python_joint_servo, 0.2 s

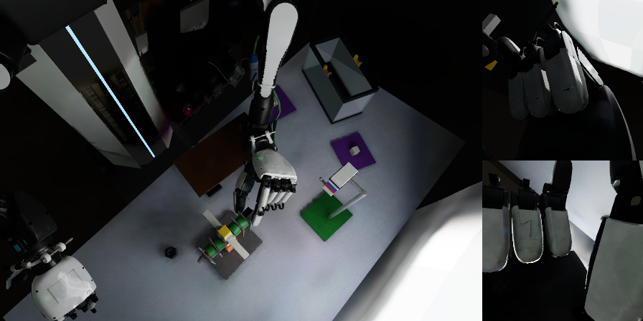R joints -62 -23 27 72 47 -120, 326 -344 129, 0 10 -99, -100 4 1, 46, tips 39 103 69, 40 33 75, 23 74 8, 39 72 -5, 53 72 -17. L joints 54 -82 75 -11 -91 48, 448 51 173, 11 -99 -3, 71 6 71, 50, tips 29 -110 74, 30 -34 77, 19 -74 9, 32 -73 -5, 47 -73 -20. Camera 541 -50 857, -27 23 -93, 65 76 0
right.servo_j([-1.078, -0.408, 0.463, 1.251, 0.826, -2.098])
right.gripper.move(0.046)
right.move_thumb(0.039, 0.103, 0.069)
right.move_index(0.040, 0.033, 0.075)
right.move_middle(0.023, 0.074, 0.008)
right.move_ring(0.039, 0.072, -0.005)
right.move_little(0.053, 0.072, -0.017)
left.servo_j([0.944, -1.430, 1.311, -0.190, -1.592, 0.832])
left.gripper.move(0.050)
left.move_thumb(0.029, -0.110, 0.074)
left.move_index(0.030, -0.034, 0.077)
left.move_middle(0.019, -0.074, 0.009)
left.move_ring(0.032, -0.073, -0.005)
left.move_little(0.047, -0.073, -0.020)

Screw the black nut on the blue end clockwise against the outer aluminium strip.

right.gripper.move(0.050)
left.servo_j([0.947, -1.422, 1.311, -0.196, -1.594, 0.828])
left.gripper.move(0.058)
left.move_thumb(0.028, -0.110, 0.074)
